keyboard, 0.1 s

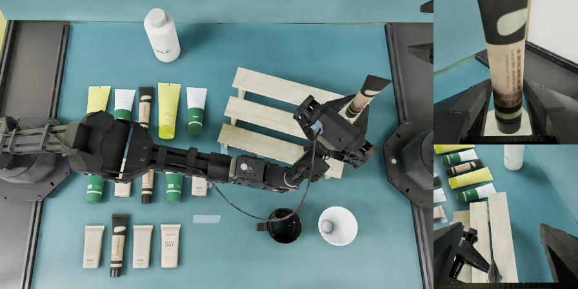R 257 374 258, -79 50 35, 41 0 91, 62. L 251 582 240, 69 9 72, 72 -3 -69, 24. Camera 778, -3 96 27, 100 3 0

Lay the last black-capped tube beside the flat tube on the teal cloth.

L> a10 f4 s9 k3 q1 j1 x13
